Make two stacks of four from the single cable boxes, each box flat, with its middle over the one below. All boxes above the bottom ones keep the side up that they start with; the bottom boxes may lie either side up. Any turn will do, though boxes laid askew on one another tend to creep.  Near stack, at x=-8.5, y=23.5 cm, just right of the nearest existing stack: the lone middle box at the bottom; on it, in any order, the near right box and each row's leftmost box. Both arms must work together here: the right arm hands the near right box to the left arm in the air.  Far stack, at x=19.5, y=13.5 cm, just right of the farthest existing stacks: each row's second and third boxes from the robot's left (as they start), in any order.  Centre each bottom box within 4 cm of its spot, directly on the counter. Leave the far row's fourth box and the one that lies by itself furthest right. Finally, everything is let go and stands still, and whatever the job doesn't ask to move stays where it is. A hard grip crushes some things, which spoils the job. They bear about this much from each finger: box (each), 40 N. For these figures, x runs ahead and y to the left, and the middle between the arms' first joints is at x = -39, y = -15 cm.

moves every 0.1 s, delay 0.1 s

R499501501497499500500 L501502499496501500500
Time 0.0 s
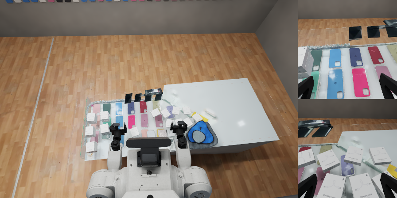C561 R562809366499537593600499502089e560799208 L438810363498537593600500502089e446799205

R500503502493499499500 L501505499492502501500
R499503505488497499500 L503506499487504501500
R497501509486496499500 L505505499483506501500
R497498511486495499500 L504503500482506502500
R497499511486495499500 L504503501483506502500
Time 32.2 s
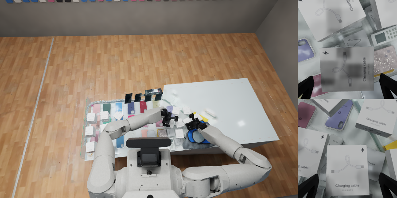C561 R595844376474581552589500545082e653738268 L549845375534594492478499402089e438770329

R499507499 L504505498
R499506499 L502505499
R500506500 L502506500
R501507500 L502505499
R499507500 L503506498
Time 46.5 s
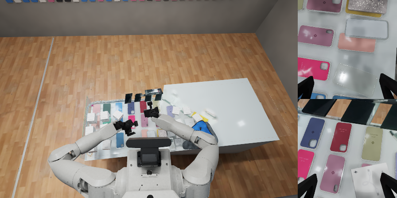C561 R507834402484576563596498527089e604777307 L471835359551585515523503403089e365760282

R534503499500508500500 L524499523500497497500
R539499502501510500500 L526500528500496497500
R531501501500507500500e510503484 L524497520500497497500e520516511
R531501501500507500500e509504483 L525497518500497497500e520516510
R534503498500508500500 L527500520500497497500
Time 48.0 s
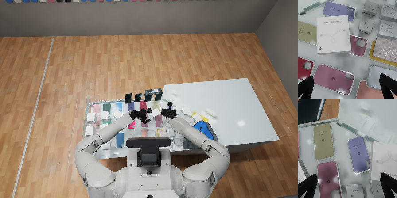C561 R552834405509574567599501486089e619777289 L503838391558577526540501408089e395778300

R526507497500506500500 L523497516501498497500
R522510496499505501500 L521500516500498497500
R523507499500505500500 L516503517500497498500
R521503502500505500500 L516500514
R515501502500504500500 L511498509
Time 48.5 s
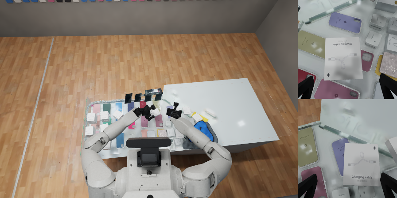C561 R563838404515574565597501477089e621777285 L511839399559575529543501410089e405781305

R509503503e497505496 L509500505
R505506503e494506497 L506503504500499499500
R505508503 L504507504
R500511499 L504506503
R501509500 L504506503
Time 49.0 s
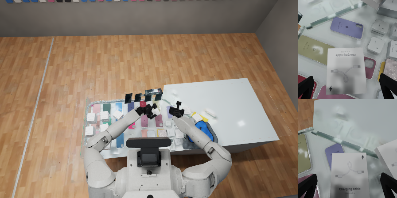C561 R568839407517573566597501474089e620778285 L514840402560574530544501410089e409782306

R503506502 L507505502
R503506503 L507505501
R501504502e494506498 L504503501
Re495505498
R499501499 Le497496503
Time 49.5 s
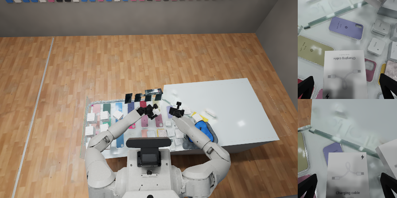C561 R569841409517573566597501474089e619779284 L516842402561574529544500410089e411782307

R499501498 Le497497503
L499497501
L499497502
hold
hold
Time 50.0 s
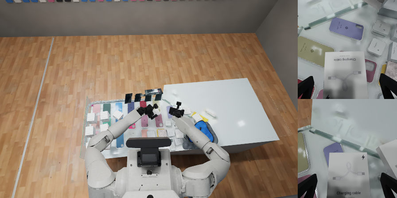C561 R569842408517573566597501474089e618780284 L517842402561574530544500410089e411782308

hold
hold
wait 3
R500506502 L502505502
R501511503 L504509504
R502513504 L504511504500501499500
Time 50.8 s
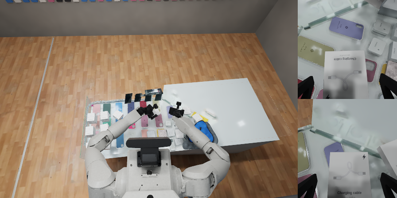C561 R569844408516574565597501475089e618780284 L516844403560574530544500410089e411782308

R500507503 L506506501
R500504503e492507499 L505504500
R501505504e491507499 L504504502
R500508503 L504506502
R500511501 L505507501
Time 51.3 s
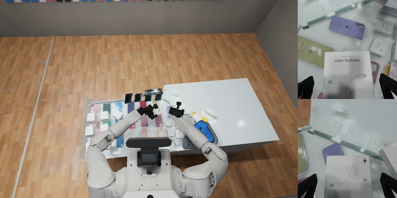C561 R569846410517573566597501474089e616782284 L517846404561573529544499410089e413782309

R501509503 L505507500
R501505503 L504504500
R500502502 L503501500
Re496503499
Re496503499
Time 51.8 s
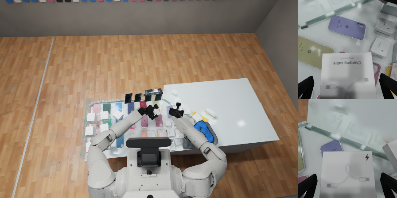C561 R569849410517574565597501475089e614783284 L519849404561573529543499410089e415782309

hold
hold
hold
hold
hold
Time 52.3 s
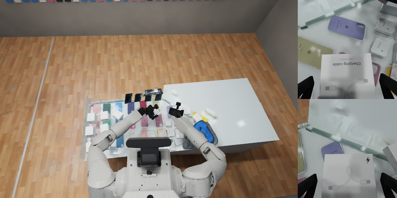C561 R569849411517574565597501475089e614783284 L519849404561573529543500410089e416783309

hold
R499500500500501500495 L500500500500500500495
R499500500500501500495 L500501500500500500495
R499500500500500500492 L500500500500500500492
R501500500500500500492 L500500500500500500492
R502500500500501500492 L500500499500500500492
R501500500500501500492 L500500499500500500492
